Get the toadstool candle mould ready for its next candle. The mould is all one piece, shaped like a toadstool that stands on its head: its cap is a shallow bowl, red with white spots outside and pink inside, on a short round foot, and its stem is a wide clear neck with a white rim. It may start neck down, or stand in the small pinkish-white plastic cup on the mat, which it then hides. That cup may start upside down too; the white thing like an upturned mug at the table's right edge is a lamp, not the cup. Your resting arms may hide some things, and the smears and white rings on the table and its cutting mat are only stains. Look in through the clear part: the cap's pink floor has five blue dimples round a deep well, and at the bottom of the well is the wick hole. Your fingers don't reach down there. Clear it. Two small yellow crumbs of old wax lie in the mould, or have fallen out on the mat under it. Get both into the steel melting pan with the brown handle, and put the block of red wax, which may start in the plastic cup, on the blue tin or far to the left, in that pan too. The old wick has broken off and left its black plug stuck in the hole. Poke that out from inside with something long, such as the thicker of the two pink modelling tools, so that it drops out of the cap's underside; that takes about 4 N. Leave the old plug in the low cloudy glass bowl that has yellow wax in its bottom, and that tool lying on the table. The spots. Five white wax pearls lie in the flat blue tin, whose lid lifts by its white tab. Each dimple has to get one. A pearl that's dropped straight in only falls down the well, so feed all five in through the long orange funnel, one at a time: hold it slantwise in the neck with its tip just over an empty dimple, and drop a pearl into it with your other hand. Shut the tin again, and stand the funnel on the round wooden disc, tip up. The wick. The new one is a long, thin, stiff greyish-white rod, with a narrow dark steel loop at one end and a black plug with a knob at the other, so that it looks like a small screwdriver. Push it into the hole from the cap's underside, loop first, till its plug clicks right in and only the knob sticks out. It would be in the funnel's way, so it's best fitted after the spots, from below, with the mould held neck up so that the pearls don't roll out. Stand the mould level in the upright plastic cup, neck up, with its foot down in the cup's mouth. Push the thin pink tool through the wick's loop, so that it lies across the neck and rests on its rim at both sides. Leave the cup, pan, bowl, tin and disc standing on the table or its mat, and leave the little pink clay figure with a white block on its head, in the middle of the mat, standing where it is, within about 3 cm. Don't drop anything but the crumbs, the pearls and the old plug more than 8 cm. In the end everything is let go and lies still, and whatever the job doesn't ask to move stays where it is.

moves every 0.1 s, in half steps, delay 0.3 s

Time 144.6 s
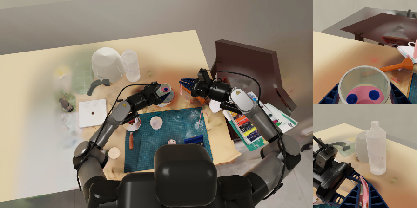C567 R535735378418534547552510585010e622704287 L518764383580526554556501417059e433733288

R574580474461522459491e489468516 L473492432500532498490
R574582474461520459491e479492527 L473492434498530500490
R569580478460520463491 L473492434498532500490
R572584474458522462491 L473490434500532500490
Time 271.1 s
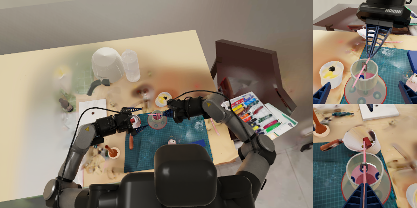C567 R512765346423564504504499600001e606723292 L489755339588531536538502407088e409734252

hold
R502500500500500500515
R500500500500500500515
R500500500500500500510
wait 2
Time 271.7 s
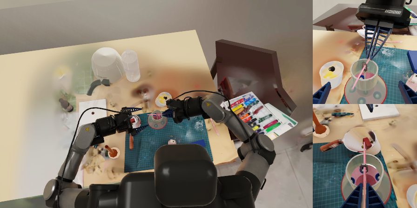C567 R512765346423564504504499600009e606723292 L489755339588531536538502407088e409734252

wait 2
R506488501
R512476500
R524450500
R533434500
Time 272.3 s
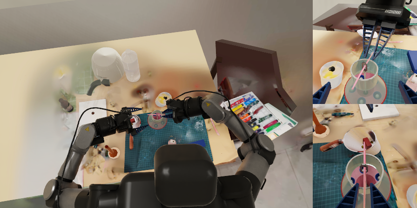C567 R512765346423564504504500600014e607723292 L489755339588531536538502407088e409734252

R528442503
R518460501
R509480497
R504492499
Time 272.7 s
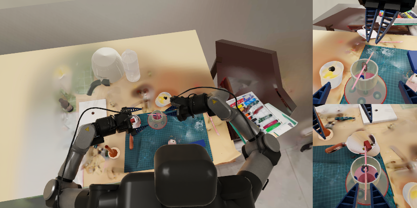C567 R516755346423564504504500600014e610719292 L489755339588530536538502407088e409734252

hold
hold
hold
hold
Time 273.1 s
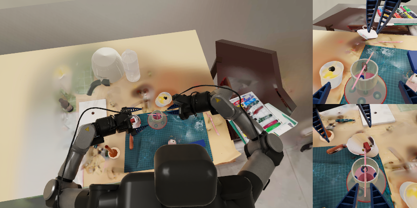C567 R518751346423564504505499600014e611717292 L489755339588530536538502407088e409734252

hold
hold
hold
hold
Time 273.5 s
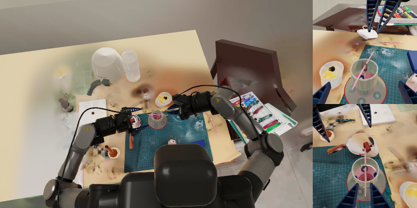C567 R518751346423564504504499600014e611717292 L489755339588530536538502407088e409734252

hold
hold
hold
hold
